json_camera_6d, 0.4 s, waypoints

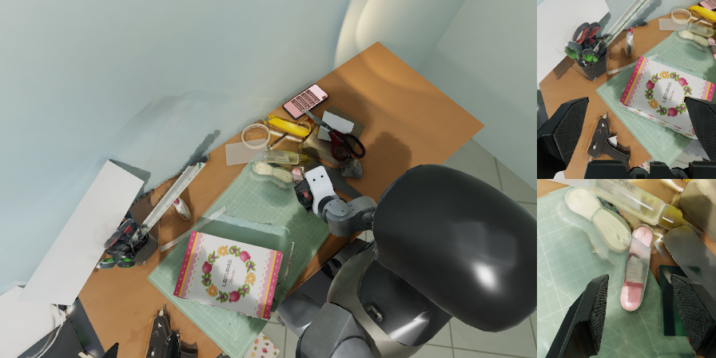R 100 24 760, -31 -36 88, 90 -41 15, 49. L -182 240 425, -11 -48 87, 98 -17 3, 82. Camera 770, 0 -39 -92
{"right": {"position": [0.100, 0.024, 0.760], "rotation": [-0.308, -0.839, -0.448, 0.898, -0.412, 0.154], "gripper": 0.049}, "left": {"position": [-0.182, 0.240, 0.425], "rotation": [-0.136, -0.857, -0.497, 0.984, -0.175, 0.032], "gripper": 0.082}}

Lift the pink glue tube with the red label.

{"right": {"position": [0.097, 0.030, 0.757], "rotation": [-0.312, -0.839, -0.446, 0.892, -0.421, 0.167], "gripper": 0.050}, "left": {"position": [-0.182, 0.240, 0.425], "rotation": [-0.136, -0.857, -0.497, 0.984, -0.174, 0.032], "gripper": 0.082}}
